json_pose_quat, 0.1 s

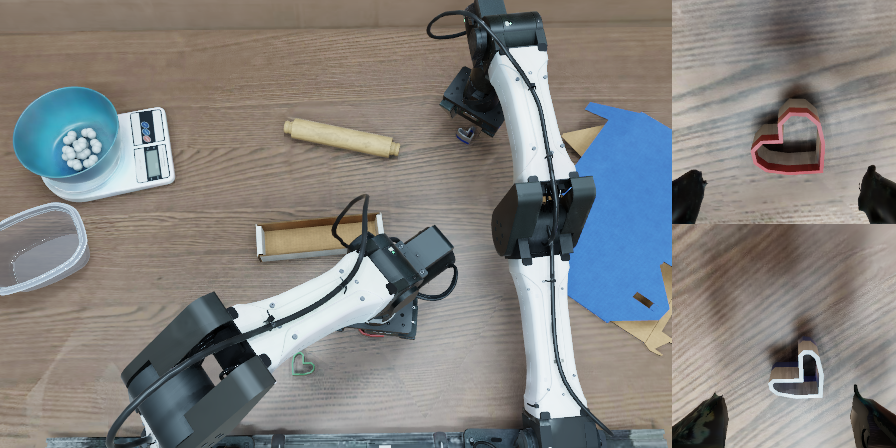R 531 -208 50, 9 1 -100, -60 -80 -6, 54. L 193 -23 52, -2 2 -100, -13 -99 -1, 69. Camera 26 22 900, 36 0 -93, -2 -100 -1
{"right": {"position": [0.531, -0.208, 0.050], "rotation": [0.020, -0.948, 0.315, -0.042], "gripper": 0.054}, "left": {"position": [0.193, -0.023, 0.052], "rotation": [0.007, -0.998, 0.067, 0.013], "gripper": 0.069}}

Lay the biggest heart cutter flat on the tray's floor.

{"right": {"position": [0.530, -0.208, 0.039], "rotation": [0.016, -0.949, 0.315, -0.027], "gripper": 0.055}, "left": {"position": [0.187, -0.022, 0.031], "rotation": [0.013, -0.998, 0.056, 0.015]}}
